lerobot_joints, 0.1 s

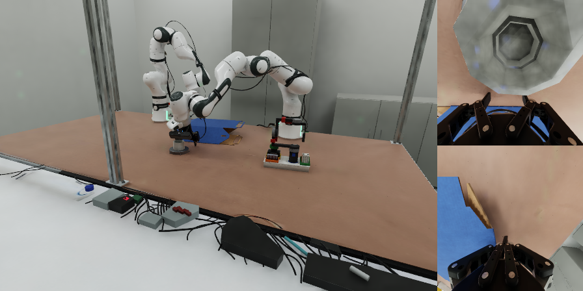R joints 77 3 16 -156 75 178 98, 52 -92 75, -6 34 -94, -98 -19 0, 0. L joints -42 56 0 -73 -23 110 -43, 441 19 5, -45 -11 -89, 23 -97 0, 80. Camera 1665 804 487, -85 -41 -32, -43 90 0
{"right_j1.pos": 76.7, "right_j2.pos": 2.8, "right_j3.pos": 15.6, "right_j4.pos": -155.8, "right_j5.pos": 74.7, "right_j6.pos": 178.1, "right_j7.pos": 97.5, "right_grip.pos": 1, "left_j1.pos": -42.5, "left_j2.pos": 55.8, "left_j3.pos": 0.4, "left_j4.pos": -72.9, "left_j5.pos": -23.3, "left_j6.pos": 109.7, "left_j7.pos": -43.4, "left_grip.pos": 90}

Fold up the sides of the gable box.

{"right_j1.pos": 75.6, "right_j2.pos": 2.9, "right_j3.pos": 13.6, "right_j4.pos": -155.3, "right_j5.pos": 72.8, "right_j6.pos": 176.6, "right_j7.pos": 96.0, "right_grip.pos": 0, "left_j1.pos": -42.3, "left_j2.pos": 55.0, "left_j3.pos": 0.2, "left_j4.pos": -74.3, "left_j5.pos": -23.5, "left_j6.pos": 110.1, "left_j7.pos": -42.9, "left_grip.pos": 90}
